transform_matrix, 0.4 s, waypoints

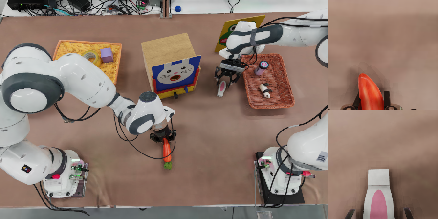R 433 -314 22, -52 17 -83, 33 94 -1, 58. L 100 16 20, -33 -20 -92, 10 -98 18, 24. Camera -98 23 1034, 35 0 -94, -1 -100 -1
right matrix: -0.786 0.329 -0.523 0.433 0.279 0.944 0.175 -0.314 0.552 -0.009 -0.834 0.022; gripper: 0.058
left matrix: 0.939 0.100 -0.328 0.100 0.035 -0.979 -0.199 0.016 -0.341 0.175 -0.924 0.020; gripper: 0.024

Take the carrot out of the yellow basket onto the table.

right matrix: -0.790 0.333 -0.515 0.428 0.280 0.943 0.180 -0.316 0.546 -0.002 -0.838 0.019
left gripper: 0.000
